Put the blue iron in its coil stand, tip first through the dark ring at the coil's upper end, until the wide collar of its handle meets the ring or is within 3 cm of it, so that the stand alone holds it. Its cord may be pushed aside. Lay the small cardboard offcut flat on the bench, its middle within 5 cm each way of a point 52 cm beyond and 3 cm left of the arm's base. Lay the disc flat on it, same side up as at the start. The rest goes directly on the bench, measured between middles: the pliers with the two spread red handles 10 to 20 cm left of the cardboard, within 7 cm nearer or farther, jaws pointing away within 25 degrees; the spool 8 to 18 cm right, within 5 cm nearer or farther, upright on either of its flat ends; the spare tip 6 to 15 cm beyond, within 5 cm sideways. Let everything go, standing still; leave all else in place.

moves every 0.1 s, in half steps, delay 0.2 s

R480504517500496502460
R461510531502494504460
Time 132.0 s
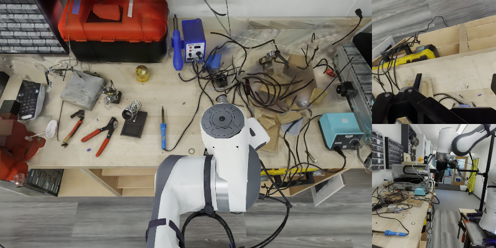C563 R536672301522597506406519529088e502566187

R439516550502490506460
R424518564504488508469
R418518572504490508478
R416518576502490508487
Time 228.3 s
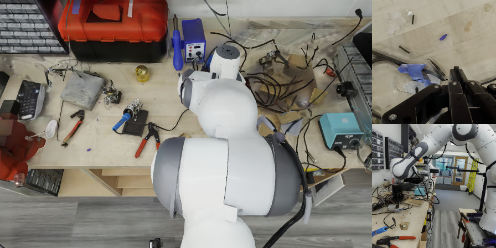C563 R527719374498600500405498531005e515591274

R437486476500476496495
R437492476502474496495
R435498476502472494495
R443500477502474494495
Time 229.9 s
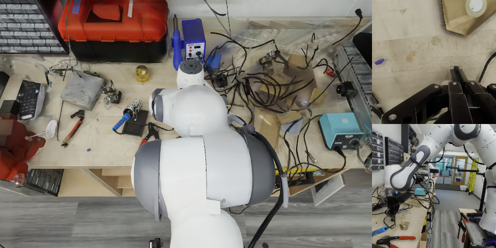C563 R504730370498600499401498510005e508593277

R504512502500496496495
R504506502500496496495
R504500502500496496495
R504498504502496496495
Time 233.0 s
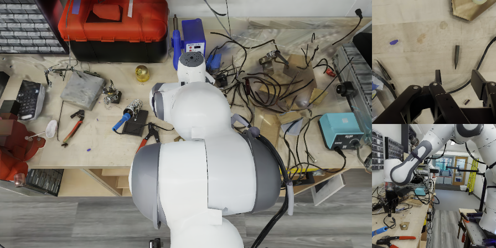C563 R510718375501600508400500506052e510588272

R568484498532480509514
R564484502534480507505
R564480508538478507500
R550478507532482507500
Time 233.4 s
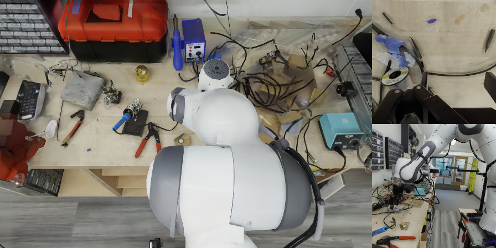C563 R524716378497597524400498496075e518585268

R564478508534482505500
R568478512536482505500
R560482514534482503500
R558492519534484503500
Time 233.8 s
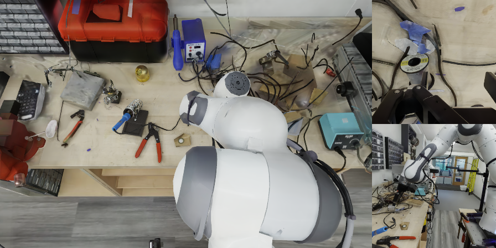C563 R532713380492592539401496487075e528585266

R553498523532484503500
R543500525532486505500
R535500523528488503500
R525502525526490503500
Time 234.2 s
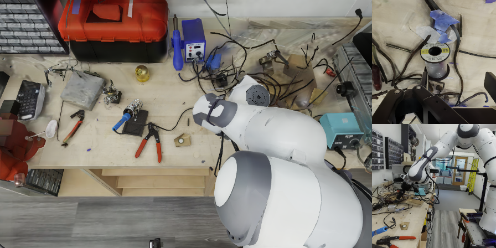C563 R541712382486585550402497479075e541588263

R513504528522492501500
R507504530522492501500
R505502532520494499500
R509502534520494499500
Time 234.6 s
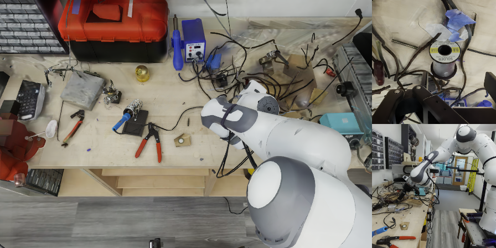C563 R543714383483581556403497474075e551594262

R513500534520494499500
R515498530518496500500
R517494526516498500500
R517490522512498500500
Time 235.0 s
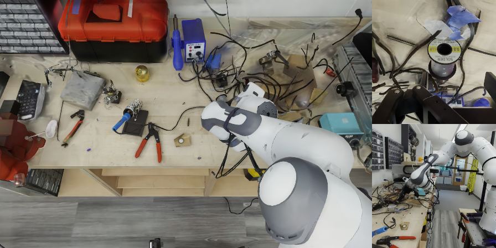C563 R542716386481578560404498471075e556598262

R514486518510500500500
R514484516510500498500
R514482514510500498500
R514484514508500498500
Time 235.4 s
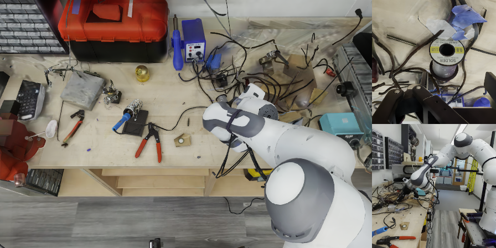C563 R542717387480577561404498471075e558601262

R512488510506500498500
R510494506
R504498504
hold
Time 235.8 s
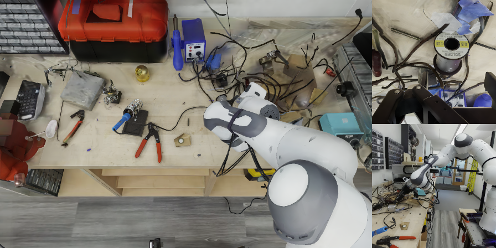C563 R544715388481575563404500471075e559601262

hold
hold
hold
hold
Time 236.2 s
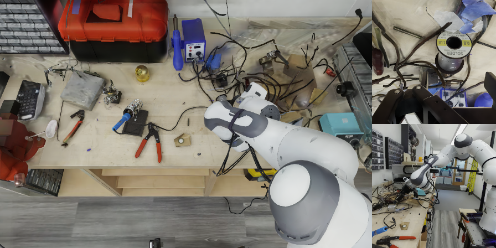C563 R544715388481575564404500471075e559603262

R496514510
R493528520500502500500
R491544526
R491552530
R495548526
R499542524
R503534520
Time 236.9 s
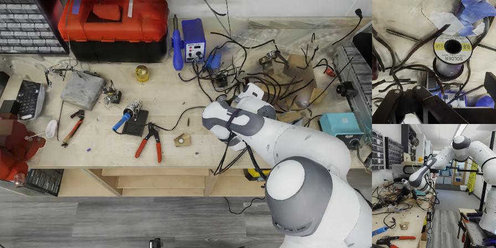C563 R542720391480574564404499471075e559606265

R504528518
R504526514
R502522514
R502522512
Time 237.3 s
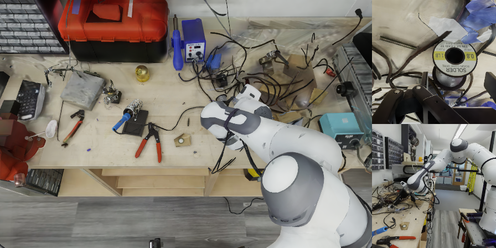C563 R541724393480574564404499472075e559610268

R502522512
R502522510
R502518508
R502512506
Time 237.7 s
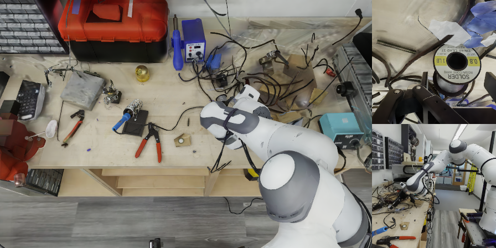C563 R541727395480574564404498472075e559612269

R504508504
R504506504
R504506502500500496460
R504506502500500496460
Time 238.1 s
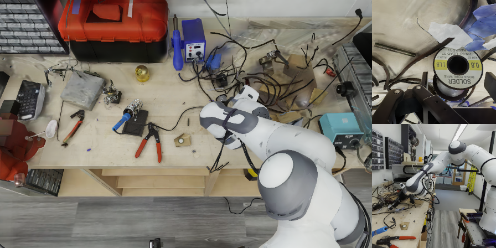C563 R541727395480574564404498472075e559613270

R502504502500500498460
R500502502500500500460
R500500502500500500460
R502500500498502500460
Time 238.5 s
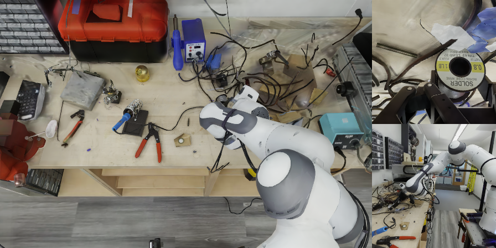C563 R541728395481574564404500471045e558614271

R500502498498502502460
R500502498498502502460
R500502498498502502460
hold
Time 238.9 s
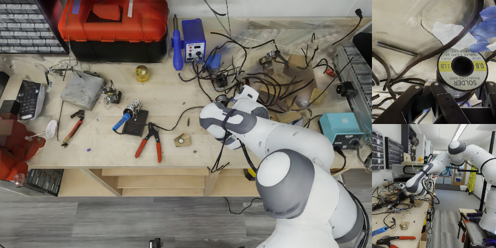C563 R541728395481574564404500471041e558614271

hold
hold
hold
hold
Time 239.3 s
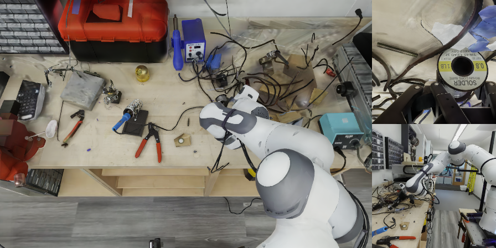C563 R542728395481574564404500472041e558614271

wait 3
R500478496
R500454492
R500434484486498494490
R499414476472496489490
R499398466460494483490
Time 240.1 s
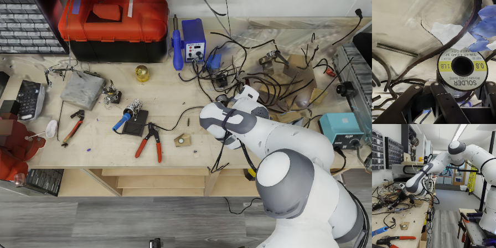C563 R542728395481575564404499472041e555610271

R499384464453496479490
R493386456451498477490
R489402448451498479490
R482432434452498481490
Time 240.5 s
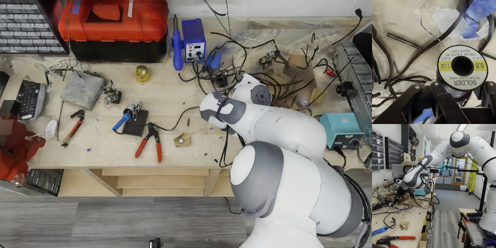C563 R542718392486588545405501469041e542598271

R482462426452498481490
R482486418452496481490
R480500416450496481490
R476504417450494481490
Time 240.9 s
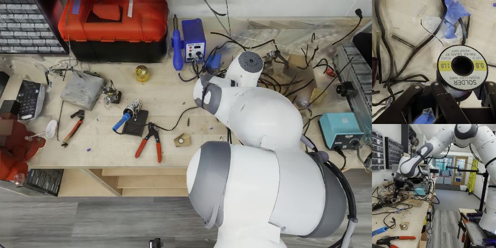C563 R539710383496598521406503467041e528588269

R474502419450494483490
R472500421450494483490
R472500421450494483490
R472502423450494483490
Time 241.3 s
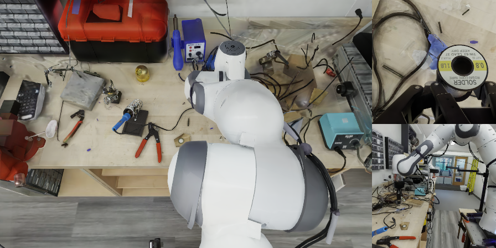C563 R536712371506600496406504465041e522588271

R472508427450494483490
R472512429450494485490
R472514429448494485490
R474520433448494485490
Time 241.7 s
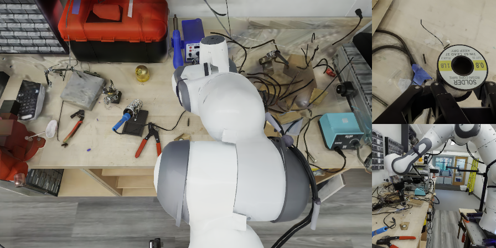C563 R532711360516595472407505462041e517590274

R474524437446494485490
R481538448446494485490
R487552458446494485490
R493544476460496491490
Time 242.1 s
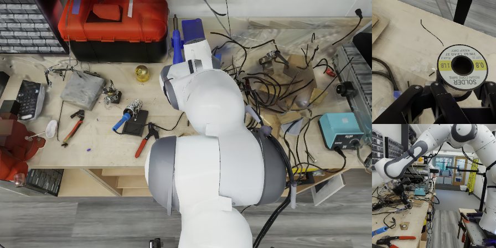C563 R529714350526583450409504460041e512598280

R496548484466496495490
R498544488472498499490
R498530490476498501490
R496526492482498504490
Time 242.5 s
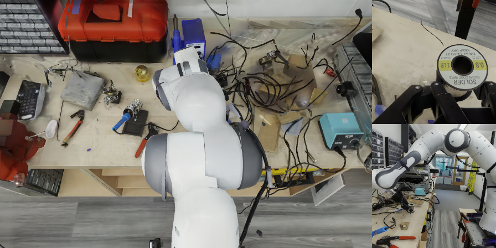C563 R528721347533571438410505458041e509609287

R496524492486498506490
R494520490488498508490
R496514486488498508490
R496512486488498508490
